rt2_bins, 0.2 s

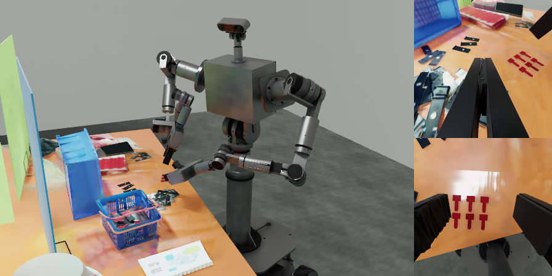R 357 -169 94, 29 -25 -92, -66 -76 0, 72. L 479 -18 89, 11 -89 -44, -99 -14 3, 0. Base. Camera 1484 1210 840, -67 -66 -34, -70 71 0

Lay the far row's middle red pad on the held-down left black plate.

0 128 128 128 128 128 128 0 128 128 128 128 128 128 255 136 126 129
